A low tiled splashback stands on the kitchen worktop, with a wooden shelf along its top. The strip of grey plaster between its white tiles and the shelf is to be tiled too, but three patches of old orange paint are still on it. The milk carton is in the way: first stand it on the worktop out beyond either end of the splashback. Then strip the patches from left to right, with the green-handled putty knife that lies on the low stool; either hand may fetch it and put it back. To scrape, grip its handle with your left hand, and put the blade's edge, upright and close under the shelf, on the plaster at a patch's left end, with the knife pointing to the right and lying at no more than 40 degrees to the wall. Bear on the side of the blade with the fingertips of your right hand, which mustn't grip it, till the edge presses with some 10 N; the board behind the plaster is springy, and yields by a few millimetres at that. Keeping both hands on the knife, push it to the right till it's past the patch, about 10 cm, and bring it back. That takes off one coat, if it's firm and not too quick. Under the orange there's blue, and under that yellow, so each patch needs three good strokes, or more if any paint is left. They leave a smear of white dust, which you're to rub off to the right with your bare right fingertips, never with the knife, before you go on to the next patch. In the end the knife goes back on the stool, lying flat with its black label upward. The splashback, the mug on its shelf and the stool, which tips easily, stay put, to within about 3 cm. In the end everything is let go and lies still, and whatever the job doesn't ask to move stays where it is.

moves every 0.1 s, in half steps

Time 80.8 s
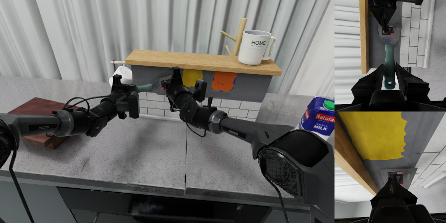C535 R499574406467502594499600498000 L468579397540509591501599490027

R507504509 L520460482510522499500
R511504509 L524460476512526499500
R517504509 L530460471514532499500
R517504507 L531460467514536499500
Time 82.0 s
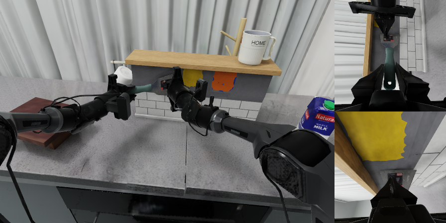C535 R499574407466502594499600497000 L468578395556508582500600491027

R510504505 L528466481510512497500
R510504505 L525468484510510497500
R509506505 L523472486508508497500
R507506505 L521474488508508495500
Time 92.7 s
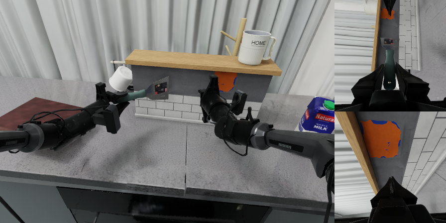C535 R529574392483504598500600496000 L464577380559502580503600495027

R492486481
R495486486
R497488490
R497488492
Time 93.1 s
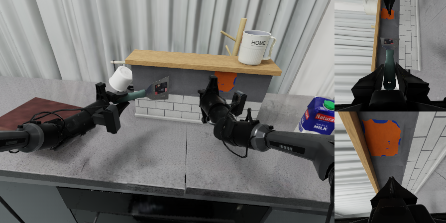C535 R528574391483503599499600497000 L464577380559502580503600495027

R497488492
R497488492
R497490494
R500494496
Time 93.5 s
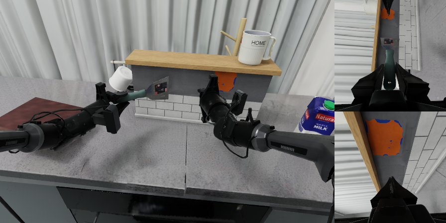C535 R528573390483502599499600498000 L464577380559502580503600495027

hold
hold
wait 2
L530502501
L560502503
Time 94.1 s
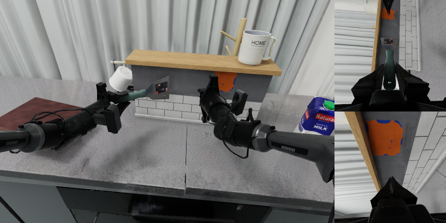C535 R528572390483502599499600498000 L466577380559501580504600495027

L571504504
L575506507
L579506511
L575504509
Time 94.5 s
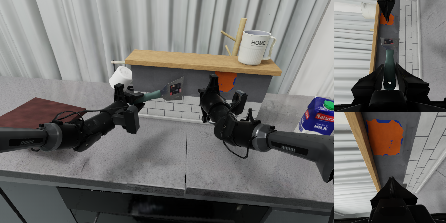C535 R528572390483502599499600498000 L479578381559502581504600494027

R500500496500490500500 L579502511
R499500494500478500500 L583498513
R501502494498476500500 L571496510
R505502516498478500500 L570490518504502504490
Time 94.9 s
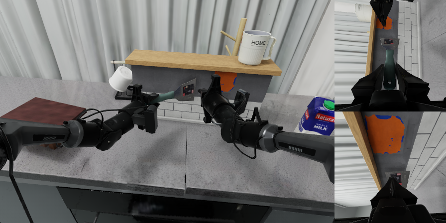C535 R527572389474502596500600498000 L490580384558504581503600493027

R507504535498480498500 L573486526506504503490
R509502555500488502500 L562472523506504503490
R508504568498494502500 L547462514506504501490
R512516565 L531458505508506501490
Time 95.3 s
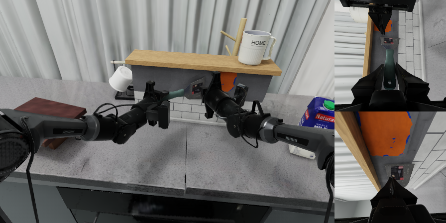C535 R528573396466503594501600498000 L498579388558506582502600492027

R518524561 L522458502508506499490
R518512549 L516460499508506499490
R518496539501502506500 L518460496508508499490
R520486524501504506500 L520460494508512499490
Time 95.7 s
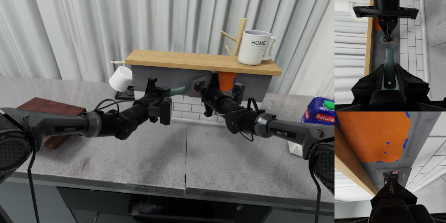C535 R528576402465505594503600496000 L499578390557506582500600492027

R524488522503506508500 L525458490508516497490
R540488517503510508500 L545454488508518495490
R556488515503512508500 L563452486508520495490
R569490512503514508500 L579452483510522497490
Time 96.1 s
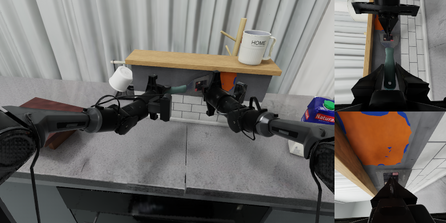C535 R531575402467505594503600496000 L500577393559508580500600490027

R575492509503516508500 L586454476512526495490
R577494507501516508500 L590458472512526495490
R575494507501516508500 L590458470512526495490
R575494505501514510500 L592458470512526495490
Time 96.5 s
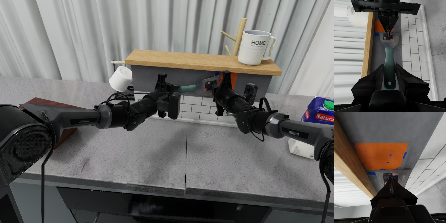C535 R540575402472505596503600496000 L508577394564508577500600491027

R573494506501514510500 L589458468512526495490
R573494506503514510500 L589458466510526497490
R571494506503514508500 L587458466510524497490
R567494506503514508500 L587460464510524497490
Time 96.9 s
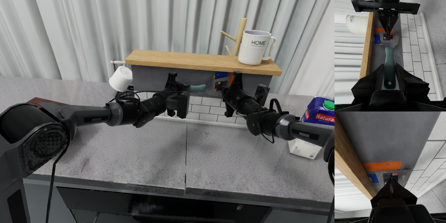C535 R549575401477504597502600496000 L517577396569507572499600491027

R565494504503514508500 L583460464510522495490
R553494503503512508500 L571464462510520495490
R543494504503508508500 L561470460508518495490
R526498496503506508500 L536478457508514497490
